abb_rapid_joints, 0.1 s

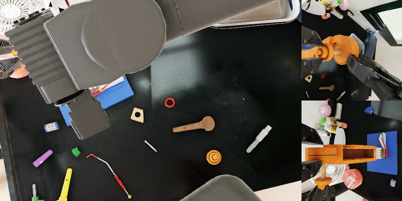R joints -123 -21 99 -106 5 -3 82, 460 55 364, 50 -1 -86, 2 100 0, 32. L joints -63 56 -45 -97 43 32 -75, 479 138 329, -3 -87 -50, -100 3 2, 24. Camera 190 1 928, 16 -8 -98, -46 -89 0
T_ROB_R: MoveAbsJ [-123.1,-21.0,99.3,-105.6,4.5,-2.6,81.8], vmax, fine, tool0;
T_ROB_R: g_MoveTo 31.8;
T_ROB_L: MoveAbsJ [-62.9,56.4,-44.6,-97.4,43.0,32.4,-75.3], vmax, fine, tool0;
T_ROB_L: g_MoveTo 24.1;

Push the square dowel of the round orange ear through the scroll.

T_ROB_R: g_MoveTo 0.0;
T_ROB_L: MoveAbsJ [-62.9,56.1,-44.6,-97.8,43.1,32.8,-75.1], vmax, fine, tool0;
T_ROB_L: g_MoveTo 0.0;
